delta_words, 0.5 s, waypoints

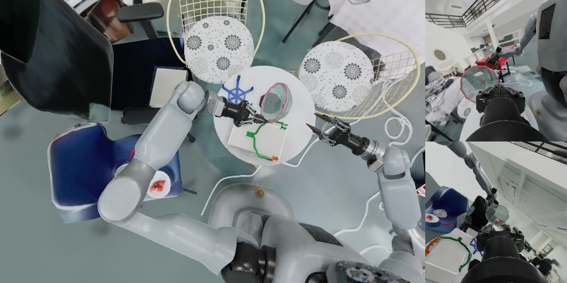R 348 793 172, -87 1 50, 38 -65 66, 44. L 190 806 170, 90 40 -18, -31 31 -90, 4. Camera 1141, 0 99 12, 100 0 0

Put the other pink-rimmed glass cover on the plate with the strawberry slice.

R left 32 up 19 away 12 tipaway 6 ccw 4 tipright 1 open 1 L right 12 up 27 near 16 tipnear 2 tipright 8 close 4
